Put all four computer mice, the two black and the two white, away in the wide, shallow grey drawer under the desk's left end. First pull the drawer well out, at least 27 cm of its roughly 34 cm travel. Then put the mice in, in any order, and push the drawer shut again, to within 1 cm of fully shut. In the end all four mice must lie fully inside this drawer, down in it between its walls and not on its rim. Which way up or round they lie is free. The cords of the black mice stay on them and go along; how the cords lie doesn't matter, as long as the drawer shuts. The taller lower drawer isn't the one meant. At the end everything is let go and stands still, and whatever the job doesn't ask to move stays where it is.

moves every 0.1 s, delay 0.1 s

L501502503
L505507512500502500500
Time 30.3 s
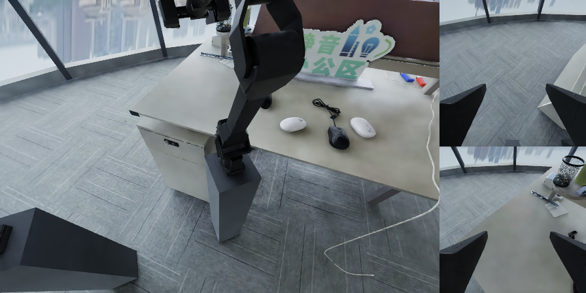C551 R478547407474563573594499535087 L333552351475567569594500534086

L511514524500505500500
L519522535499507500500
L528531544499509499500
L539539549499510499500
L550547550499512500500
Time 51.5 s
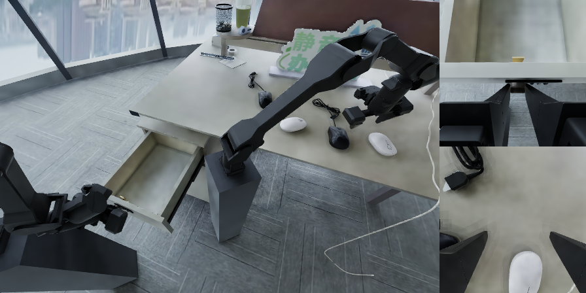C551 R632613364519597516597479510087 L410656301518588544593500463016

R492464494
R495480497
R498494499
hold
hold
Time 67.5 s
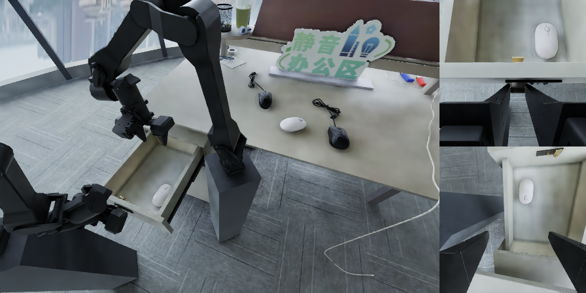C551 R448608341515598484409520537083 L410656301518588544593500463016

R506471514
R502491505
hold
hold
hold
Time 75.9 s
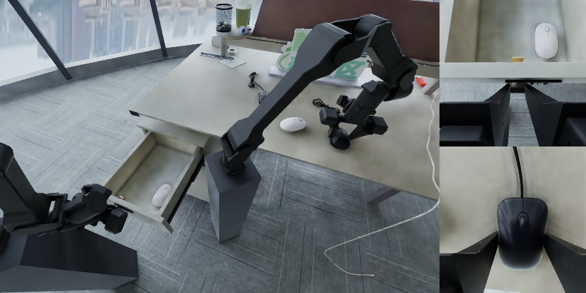C551 R605618352497600500597503476054 L410656301518588544593500463016

R500500500500500500486
hold
R499479501
R499457501
R492448510500497498490
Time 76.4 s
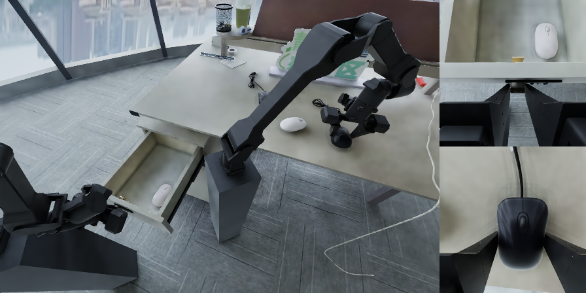C551 R605613352497600500597502476054 L410656301518588544593500463016

R486453519501493497490
R481459527502490496490
R477462530503489495490
R476463532502488495490
R476463532502488495490
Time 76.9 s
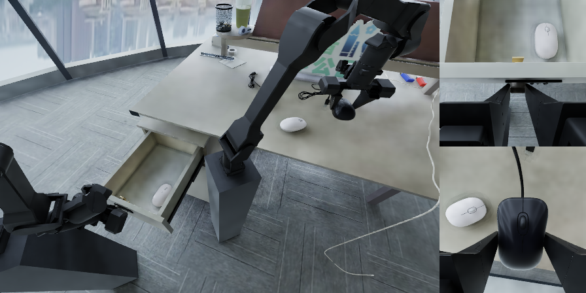C551 R597591364503600502599497489054 L410656301518588544593500463016

R477463531502489495490
R475463530503489495490
R485477518502494497490
R496492506
R501501499
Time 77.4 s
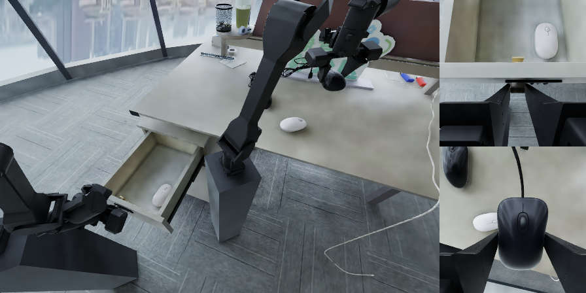C551 R587576377509599507599491505054 L410656301518588544593500463016

R501500500
hold
hold
hold
hold
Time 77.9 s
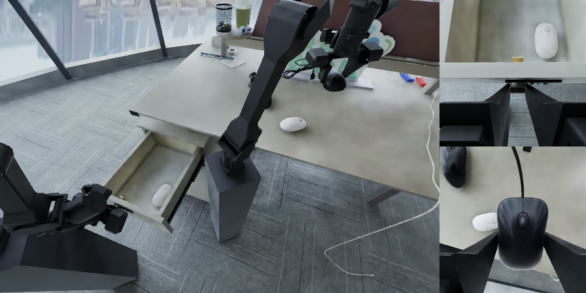C551 R588577376509599506599491505054 L410656301518588544593500463016

R498500502500499500490
R494501507500496500490
R488503513499493501490
R482504521499490501490
R476505526499487501490
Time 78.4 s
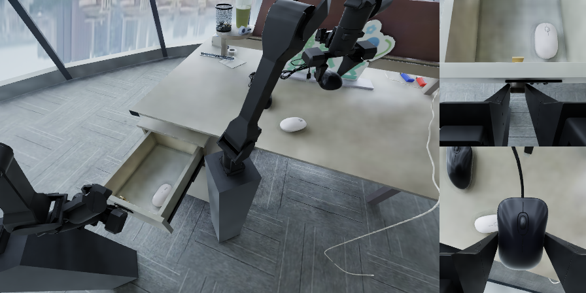C551 R585577380508599506599491511054 L410656301518588544593500463016

R468506531498484501490
R461507534498482501490
R453508536498479502490
R447509536498477502490
R440509536497474501490
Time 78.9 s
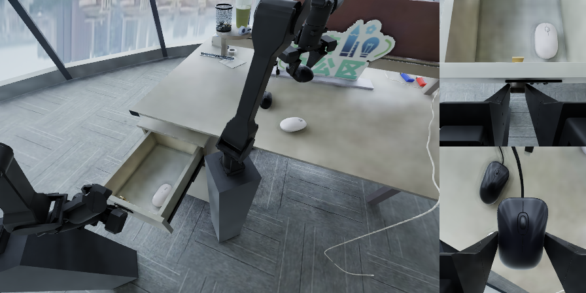C551 R566581396504600505591494541054 L410656301518588544593500463016

R433511532497473501490
R428511527497471501490
R423511521496470501490
R420511514496469501490
R416512506496469501490
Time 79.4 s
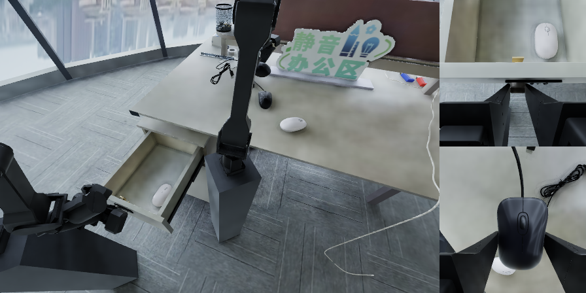C551 R531586410500600500560500580054 L410656301518588544593500463016

R416512498496468500490
R416512490496468500490
R419512482496467499490
R422512474496468499490
R427511467496468499490
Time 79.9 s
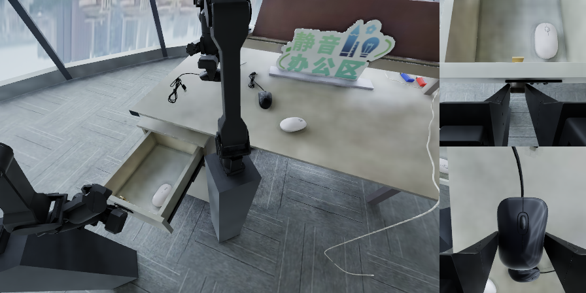C551 R489591406502600494508506599054 L410656301518588544593500463016

R431511461496469499490
R438510457496470498490
R445510453496471498490
R452510451497472498490
R459509451498474498490
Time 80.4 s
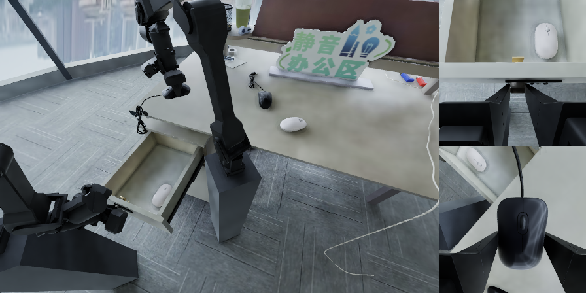C551 R457596385509599490457513589054 L410656301518588544593500463016

R467508453498475498490
R473507455498477498490
R478506459498480498490
R483505463498483498490
R488505469499485499490
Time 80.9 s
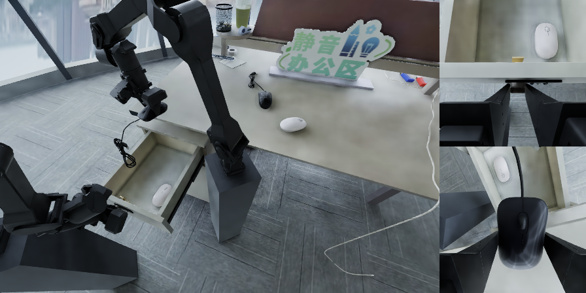C551 R442600363515598491426517565054 L410656301518588544593500463016

R492504475499488499490
R494503482499492499490
R497501490499496500490
R499501497
hold
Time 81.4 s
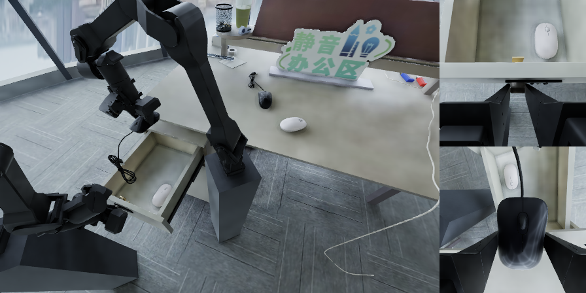C551 R439601354518598492417519552054 L410656301518588544593500463016

hold
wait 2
R499503500
R498513502
R495526504
R494540506
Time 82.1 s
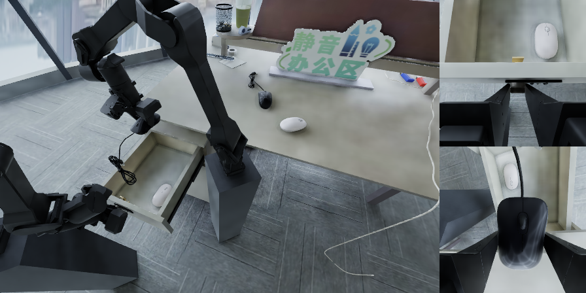C551 R439605354518598492417520552054 L410656301518588544593500463016

R495550507
R497559506
R502564505
R506566503
R512566501
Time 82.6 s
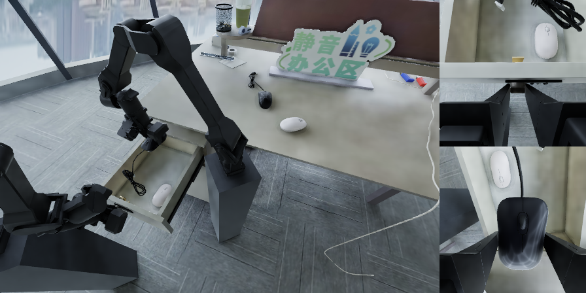C551 R438632356518598492417520552054 L410656301518588544593500463016

R516563498
R520558495
R522551494
R522542494
R520533494
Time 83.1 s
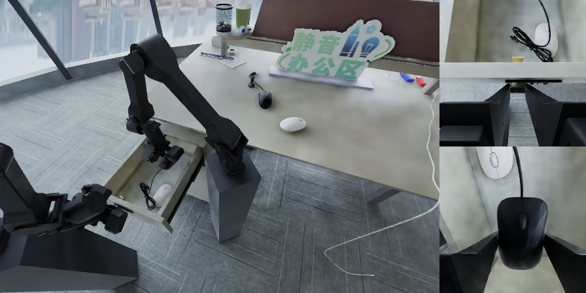C551 R448661354517598492417519552054 L410656301518588544593500463016

R515524495
R510514496
R503505499
hold
hold
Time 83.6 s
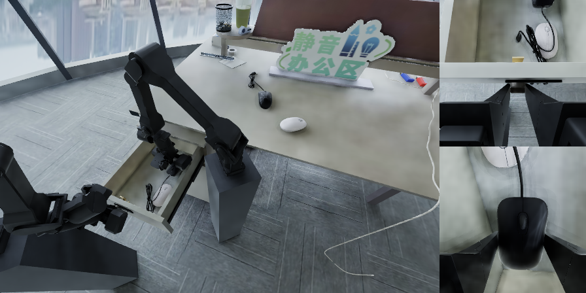C551 R453669353517598492417519552054 L410656301518588544593500463016

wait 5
R500502500
R501503502
R500504502
R500504503
R501504502
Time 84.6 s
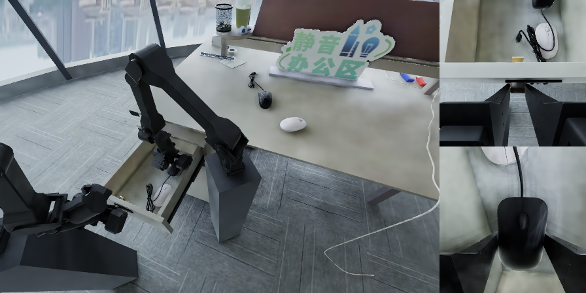C551 R454670353518598492417519552054 L410656301518588544593500463016

R500504503
R500504503501500499490
R500504503
R501504502
R501504502
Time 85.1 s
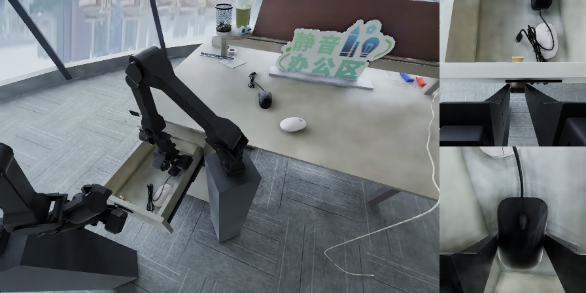C551 R454672354519598493417520552054 L410656301518588544593500463016

R500504503
R500504503
R500500500
R500500500
hold
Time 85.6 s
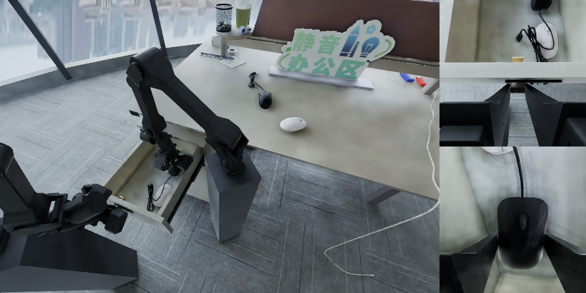C551 R454673354518598492417520552054 L410656301518588544593500463016

hold
R501501500500500500518
R500501501500500500518
R500501500500500500514
hold
hold
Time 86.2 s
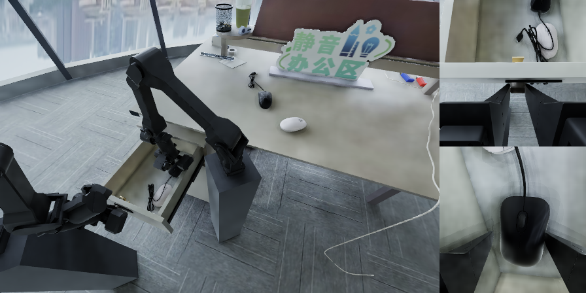C551 R454673354519598492417520552070 L410656301518588544593500463016

hold
R499479498
R498457496
R497446495
R498446494
R497447495
